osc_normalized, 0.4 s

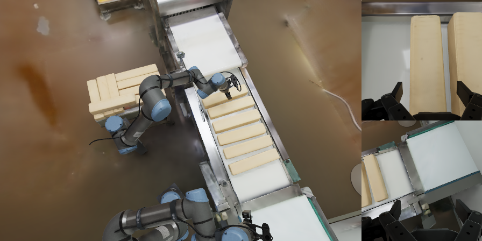R 235 -596 504, 34 -32 -88, -65 -76 2, 88. L 793 38 102, 41 -14 -90, -33 -95 0, 87. Camera 107 -262 1493, 19 24 -95, 78 -62 0

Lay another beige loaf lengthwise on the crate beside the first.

[0.000, 0.000, 0.000, 0.000, 0.000, 0.000, -1.00, 0.005, 0.000, -0.247, 0.000, 0.000, 0.000, -0.99]
